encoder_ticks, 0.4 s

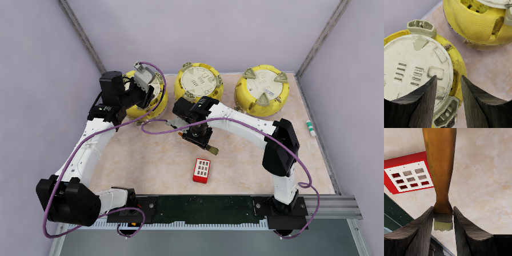R joints 54 115 103 -71 -1 -11, 224 0 131, 5 11 -99, 91 -42 0, 24. L joints -7 73 64 -16 22 27, 390 211 270, 79 -47 -40, -59 -76 -27, 30. Camera -109 19 852, 50 3 -87, 1 -100 -4
2667,3361,3221,1237,2042,1924,24,1971,2875,2776,1866,2303,2359,30

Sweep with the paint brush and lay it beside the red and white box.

2721,3239,3194,1240,2017,1981,0,1971,2875,2776,1866,2303,2359,30
